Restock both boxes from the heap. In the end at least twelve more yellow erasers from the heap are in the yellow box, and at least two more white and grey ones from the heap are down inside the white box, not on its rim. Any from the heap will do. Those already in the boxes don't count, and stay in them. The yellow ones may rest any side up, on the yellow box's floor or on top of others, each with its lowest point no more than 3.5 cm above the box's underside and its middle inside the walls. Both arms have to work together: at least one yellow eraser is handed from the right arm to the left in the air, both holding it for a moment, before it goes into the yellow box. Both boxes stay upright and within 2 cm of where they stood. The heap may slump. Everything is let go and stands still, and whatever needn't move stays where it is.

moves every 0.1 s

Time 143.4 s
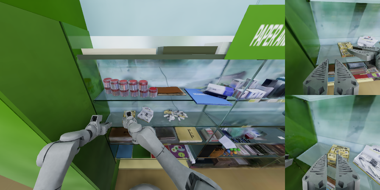C529 R459639394464549580591501540037e543603260 L429631372508557581600499491025e425602224 E500530

R493520515494500498490
R498518509492500498490
R499517503494500499490
R499516501497500499490
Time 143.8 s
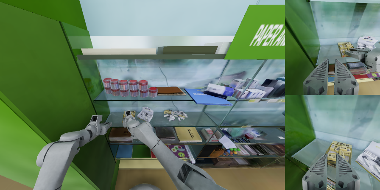C529 R458645397466555576592501540037e539601265 L429631372508557581600499491025e425602224 E500530

R499510501498500500514
R499502501499500501510
R499500501500500501508
hold
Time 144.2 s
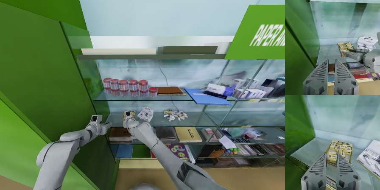C529 R458648397466556576592501540045e538600266 L429631372508557581600499491025e425602224 E500530

hold
hold
hold
hold
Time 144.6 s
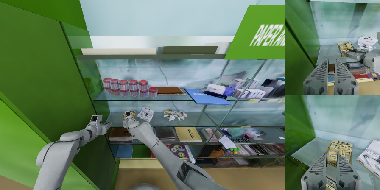C529 R458648398466556576592501540045e539601265 L429631372508557581600499491025e425602224 E500530

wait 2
R502494495501500501500
R504488490503500501500
R514482484504501502500
R523480481504501502500
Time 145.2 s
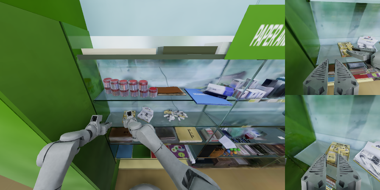C529 R461641394465552578592503540045e543603261 L429631372508557581600499491025e425602224 E500530

R542487488501502501505
R559496498498504501505
R565499501497505502506
R564500500497505502505
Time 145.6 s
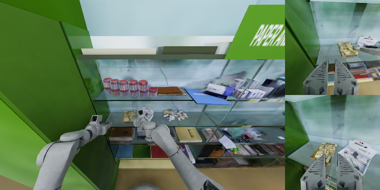C529 R481638394468551579594506534049e552606256 L429631372508557581600499491025e425602224 E500530

R564500500497505501505
R564501500497504501500
R564501500497504502500
R564502500498504502500
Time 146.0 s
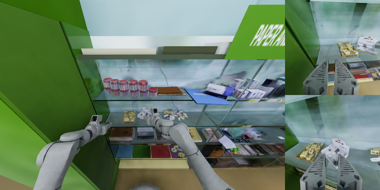C529 R512636397472553580596511526053e563608253 L429631372508557581600499491025e425602224 E500530

R563503500498504502500
R564504500498505502500e518500490
R563504500498505502500e517499491
R562505500498505503500
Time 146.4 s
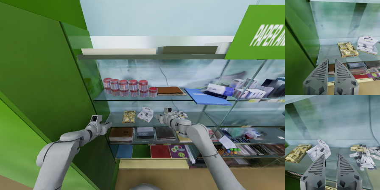C529 R538636399476553581597516519053e571607250 L429631372508557581600499491025e425602224 E500530

R563505500498504503500
R564506500498505502500
R564505500499505502500
R563506500500505503500
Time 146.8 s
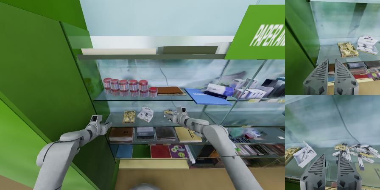C529 R565637400479553582597520512053e580606249 L429631372508557581600499491025e425602224 E500530

R564508498500505503500
R564509497499505503500
R563510496499505503500
R562510496500505503500
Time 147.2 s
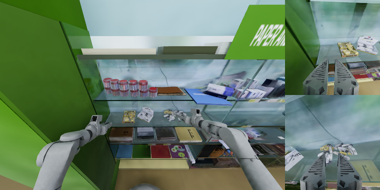C529 R591639400482552584597525505053e589603249 L429631372508557581600499491025e425602224 E500530

R548513501496503502500
R535515506492502500500
R517510510491501499500e505494532
R504507511492501498500e500495532
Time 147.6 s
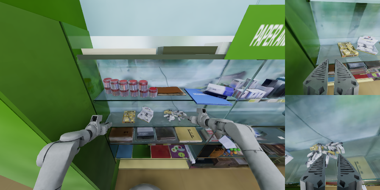C529 R604644402485559579597525499053e593601255 L429631372508557581600499491025e425602224 E500530

R497504507495500499500
R497502502
R498503499
R497504498
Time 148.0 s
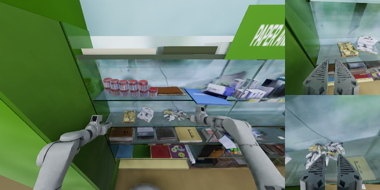C529 R604644404486561578597525498053e593600259 L429631372508557581600499491025e425602224 E500530

R497503498
R497503498
R497503499
R498502500
R499501500
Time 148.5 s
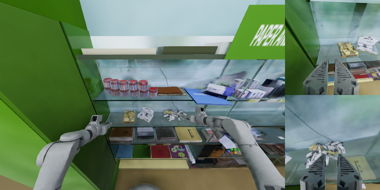C529 R603645403485562577597525498053e592600260 L429631372508557581600499491025e425602224 E500530

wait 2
R499500501500503498500
R498501502499505497500
R495501505498508495500
R496500506498511494500
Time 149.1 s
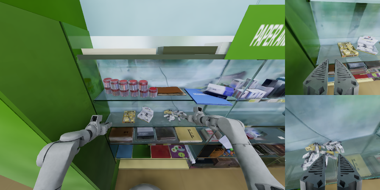C529 R603646404496564576598519489053e586602262 L429631372508557581600499491025e425602224 E500530

R492499508498513494500
R493500508497514493500
R491499509497513494500e464501520
R491498509496513495500e466498521
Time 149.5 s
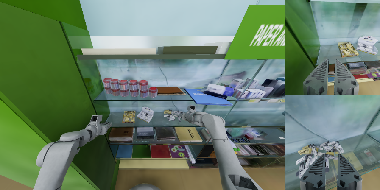C529 R602647406515567573596509472053e573604267 L429631372508557581600499491025e425602224 E500530

R493499508496513495500
R492501509496512496500
R497506511497508498500
R501508514499504500500
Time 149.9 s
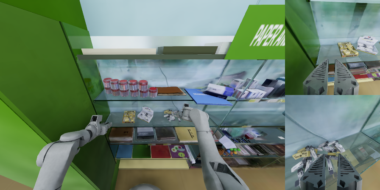C529 R600649409530570565590501457053e561602276 L429631372508557581600499491025e425602224 E500530

R507508512
R506507511
R506504507501500499476
R504500503501500499476e506501499
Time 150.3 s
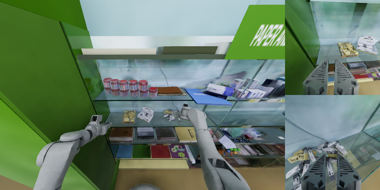C529 R601652412530570565590501457042e561601278 L429631372508557581600499491025e425602224 E500530

R503499500501501500483
R503501499500501500492
R503500500500501500492
R502500500500501500492
R502500500
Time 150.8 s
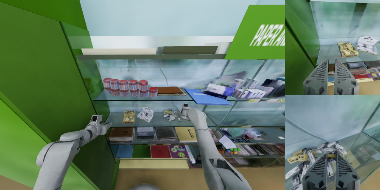C529 R602652412530570565590501457037e562601278 L429631372508557581600499491025e425602224 E500530

hold
hold
hold
R501493499502500499490
R501486499504500498490
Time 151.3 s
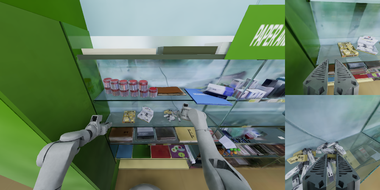C529 R602651412531569565590501456037e562601277 L429631372508557581600499491025e425602224 E500530

R497479499505499497490
R494476498506499497490
R480482494505495498490
R467489490503492498490
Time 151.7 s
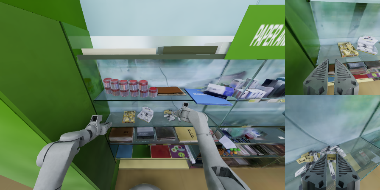C529 R597642411530563572591502460037e562603271 L429631372508557581600499491025e425602224 E500530

R455495487502489499490
R449497485501488499490
R447498484501488499490
R447498485501488500490
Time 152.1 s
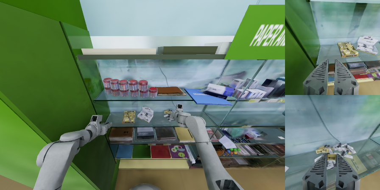C529 R580640407521561576596501472037e561606262 L429631372508557581600499491025e425602224 E500530

R448498484501488500490
R449498484501488499490
R455498486501489499490
R462498488501490500490
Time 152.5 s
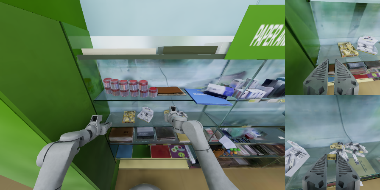C529 R559639401508559580599502489037e562607255 L429631372508557581600499491025e425602224 E500530

R471498491501493500490
R477499493500495500490
R487499496500497500490e508500498
R495499498e509500499
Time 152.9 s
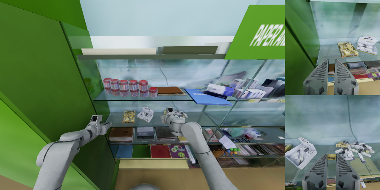C529 R551639398503559580600502494037e564608253 L429631372508557581600499491025e425602224 E500530

R500498500
R498498500
R497498500
R497498501
R497498500
R498498500
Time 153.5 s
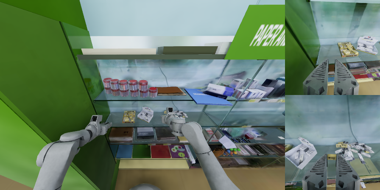C529 R551639398503559581600502495037e565608253 L429631372508557581600499491025e425602224 E500530

hold
hold
hold
R492499501501499500490
R484498503
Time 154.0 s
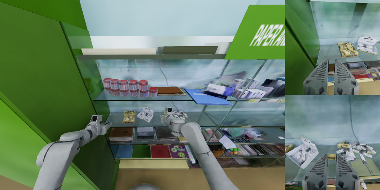C529 R548638398502559581600502496037e564608252 L429631372508557581600499491025e425602224 E500530

R474497505502499499490
R465496507503500499490
R453495507504499500490
R445494508504499501490
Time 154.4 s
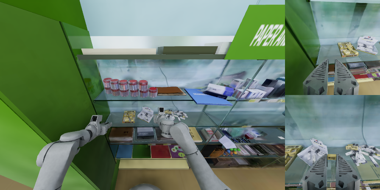C529 R531637400501555583600501499037e557607253 L429631372508557581600499491025e425602224 E500530

R440496507502498500490
R438497506501498500490
R438496505e458490505
R437497504501499501490e456487503
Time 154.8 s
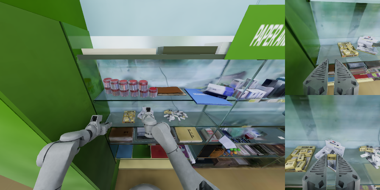C529 R507636401499554584600500501037e545604256 L429631372508557581600499491025e425602224 E500530

R433497508502497502490
R435497514503497501490
R440494525505498500490
R442492532506498500490
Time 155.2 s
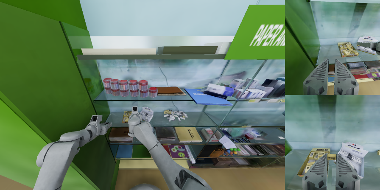C529 R481636407495550586600501505037e532598262 L429631372508557581600499491025e425602224 E500530

R456497538502499500490
R467503540498499500490
R483509533495500500490
R493515524493500500490
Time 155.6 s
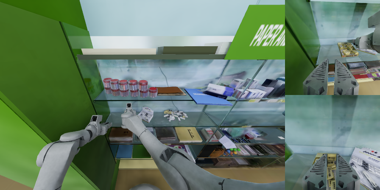C529 R470640420494554584600501506037e523588276 L429631372508557581600499491025e425602224 E500530

R498516513495500500490e501487523
R499513506e506496514
R503511502499500500514
R504510499498500499510
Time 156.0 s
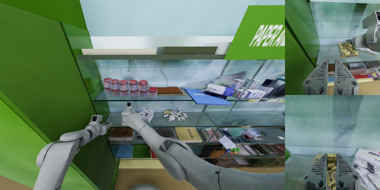C529 R468642423494555583600502506042e523585282 L429631372508557582600499491025e425602224 E500530

R504509498498500499507
R502504499
R502503499
R502503499
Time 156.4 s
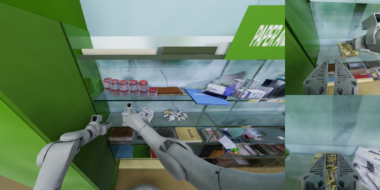C529 R469644422494556583600501507045e524585282 L429631372508557582600499491025e425602224 E500530

R501502500
R501501500
hold
hold
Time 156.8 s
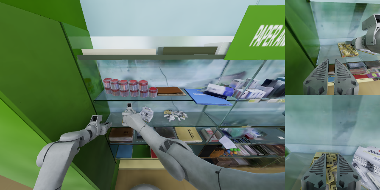C529 R469644422494556582600501506045e524585281 L429631372508557582600499491025e425602224 E500530

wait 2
R500494495501500500500
R501489489502500500500
R510487481503497499500
R518486475503495497500
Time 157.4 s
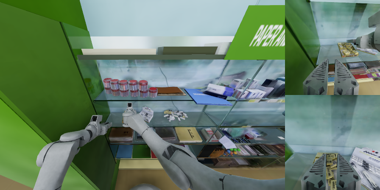C529 R471638418492554584600501508045e529591277 L429631372508557582600499491025e425602224 E500530

R536491470502492495500
R545495467502489493500
R554499467502487492493
R557500468501487492493
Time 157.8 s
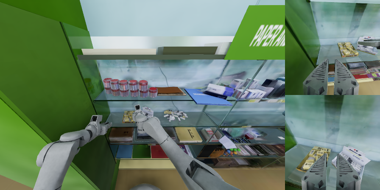C529 R485635407484552584597495522043e547602268 L429631372508557582600499491025e425602224 E500530

R564499475502487491495
R564500480502486491500
R567502488503485490500
R568503494503485490500
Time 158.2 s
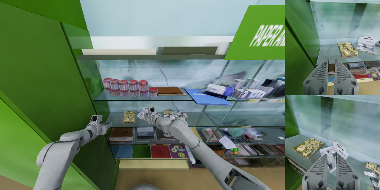C529 R512634399471552580589482543038e582602263 L429631372508557582600499491025e425602224 E500530

R569502498504486491500
R568501499504486491500
R567503500504486491500
R569504503505486492500e550463481
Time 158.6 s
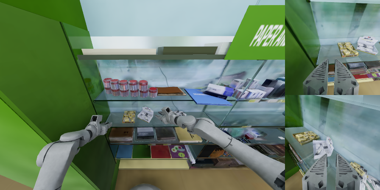C529 R536633400460551576576471559038e610589259 L429631372508557582600499491025e425602224 E500530

R570505504505486492500e537468483
R567508503505487493500
R566508507506488494500
R566507510506488494500
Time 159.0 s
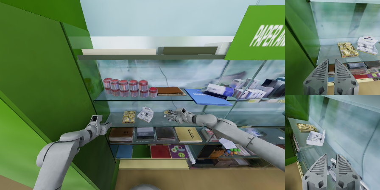C529 R562635402450549572561461569038e619580256 L429631372508557582600499491025e425602224 E500530

R564504514506489495500
R559503515507490496500
R535508522504492496500
R512513528501494496500
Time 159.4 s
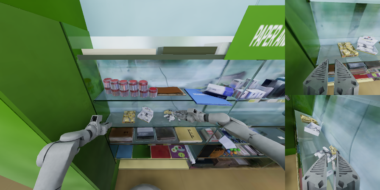C529 R581639407445548568550454574038e616581265 L429631372508557582600499491025e425602224 E500530

R494507528500497498500
R488503522500499499500
R490503510
R497504502
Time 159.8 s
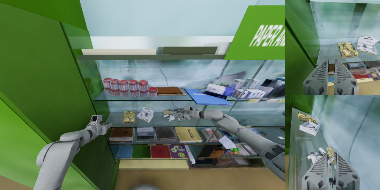C529 R578640415444549567548453575038e610583276 L429631372508557582600499491025e425602224 E500530

R499505499
R499505498
R499505498
R499505498
R500504498
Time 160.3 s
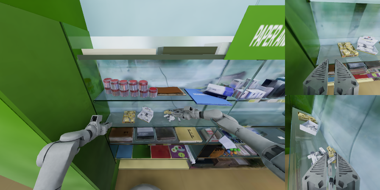C529 R578641415444550566547453575038e609583276 L429631372508557582600499491025e425602224 E500530

R499502499
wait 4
R495505504501500503500
R490509509501500506500
R485509513502499506500
